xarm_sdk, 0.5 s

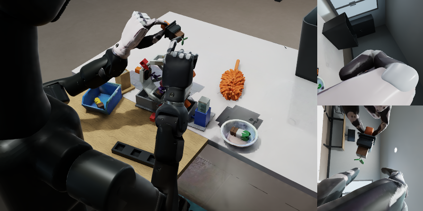R 454 -93 384, 89 41 19, -23 4 97, 40, tips -14 85 168, -12 137 176, -20 99 121, -39 101 117, -57 106 111. L 512 -5 390, 68 -73 7, -26 -16 95, 18, tips 8 103 163, 7 144 175, 24 114 117, 31 107 108, 55 106 110. Camera -214 -485 834, 62 44 -65, 57 -82 -2
right.set_servo_cartesian([454.0, -92.7, 384.4, 78.7, 7.4, 113.0])
right.set_gripper_position(427)
right.move_thumb(-13.8, 84.8, 168.5)
right.move_index(-12.0, 136.9, 175.8)
right.move_middle(-20.1, 98.5, 121.2)
right.move_ring(-39.3, 100.6, 116.9)
right.move_little(-57.1, 106.4, 111.2)
left.set_servo_cartesian([512.0, -4.5, 390.0, 85.9, -17.6, 44.6])
left.set_gripper_position(190)
left.move_thumb(7.9, 102.7, 162.7)
left.move_index(7.0, 144.3, 174.8)
left.move_middle(24.0, 113.7, 116.9)
left.move_ring(30.9, 106.5, 108.3)
left.move_little(54.8, 106.0, 110.1)

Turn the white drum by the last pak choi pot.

right.set_servo_cartesian([517.4, -102.9, 254.0, 91.3, -4.7, 122.0])
right.set_gripper_position(472)
right.move_thumb(-13.8, 85.6, 168.2)
left.set_servo_cartesian([554.4, 55.3, 360.3, 126.3, -43.5, 38.0])
left.set_gripper_position(0)
left.move_thumb(8.0, 102.3, 162.8)
left.move_index(7.0, 143.8, 174.6)
left.move_little(54.8, 106.1, 110.0)
